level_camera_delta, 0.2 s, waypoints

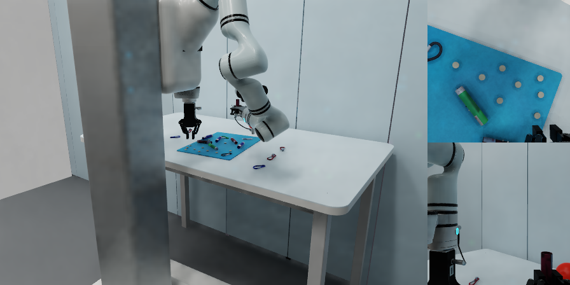R 88 220 1201, -22 0 98, 98 0 22, 12. L -96 348 1278, 0 100 1, -99 0 15, 16. Camera 390, 0 28 96, 100 1 0

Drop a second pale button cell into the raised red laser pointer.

R500500500500500500488 L499515493499499500499
